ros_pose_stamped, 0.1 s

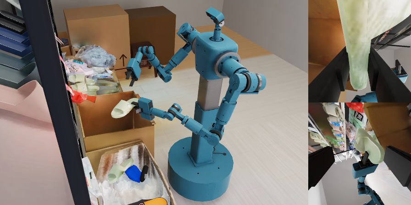R 549 -160 1043, 50 77 -39, -34 -24 -91, 71. L 561 -2 949, 55 -82 -13, 12 -8 99, 20. Base. Camera 883 1467 1992, -25 -79 -56, -95 30 0
right_pose: {position: {x: 0.5487, y: -0.1598, z: 1.0427}, orientation: {x: -0.778, y: 0.301, z: -0.115, w: 0.540}}
right_gripper: {position: 0.0713}
left_pose: {position: {x: 0.5615, y: -0.0022, z: 0.9494}, orientation: {x: 0.713, y: 0.239, z: 0.176, w: 0.636}}
left_gripper: {position: 0.0202}
base: {forward: 0.0000, left: 0.0000, turn_left: 0.000}

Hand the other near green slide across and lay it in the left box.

right_pose: {position: {x: 0.5449, y: -0.1672, z: 1.0432}, orientation: {x: -0.778, y: 0.301, z: -0.114, w: 0.540}}
right_gripper: {position: 0.0719}
left_pose: {position: {x: 0.5810, y: 0.0476, z: 0.9456}, orientation: {x: 0.731, y: 0.250, z: 0.168, w: 0.612}}
left_gripper: {position: 0.0000}
